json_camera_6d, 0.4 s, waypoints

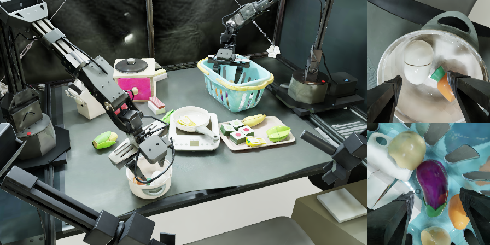R 155 -133 1237, -8 95 30, -94 -17 28, 46. L -80 122 856, 31 78 54, -74 56 -39, 47. Camera 635, 0 -83 -56
{"right": {"position": [0.155, -0.133, 1.237], "rotation": [-0.317, 0.257, -0.913, -0.945, -0.171, 0.280], "gripper": 0.046}, "left": {"position": [-0.080, 0.122, 0.856], "rotation": [0.602, 0.278, -0.748, -0.736, 0.556, -0.386], "gripper": 0.047}}

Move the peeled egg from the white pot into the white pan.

{"right": {"position": [0.159, -0.110, 1.252], "rotation": [-0.319, 0.257, -0.912, -0.944, -0.170, 0.282], "gripper": 0.045}, "left": {"position": [-0.071, 0.143, 0.869], "rotation": [0.603, 0.279, -0.747, -0.737, 0.554, -0.388], "gripper": 0.045}}
